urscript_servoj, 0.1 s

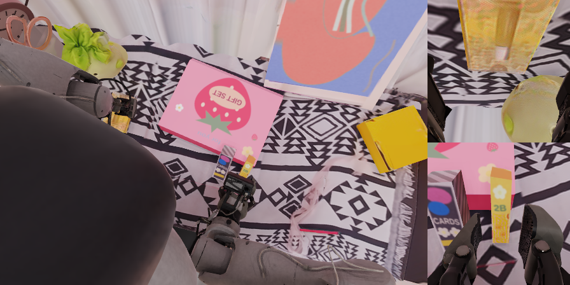R joints -22 -51 -46 -122 56 57 -88, 303 -127 112, 87 12 -48, 14 -99 0, 37. L joints -11 -35 55 -116 111 -43 -19, 300 318 64, 21 13 -97, -40 91 3, 104. Camera 182 -94 1009, 18 10 -98, 52 -86 1
servoj([-0.3753, -0.8934, -0.7955, -2.1368, 0.9816, 0.9998, -1.5290]) # right
rq_move(176) # right
servoj([-0.1951, -0.6172, 0.9577, -2.0199, 1.9299, -0.7540, -0.3369]) # left
rq_move(35) # left

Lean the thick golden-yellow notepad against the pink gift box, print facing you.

rq_move(175) # right
servoj([-0.1989, -0.6513, 1.0134, -2.0232, 1.9788, -0.7178, -0.3657]) # left
rq_move(37) # left
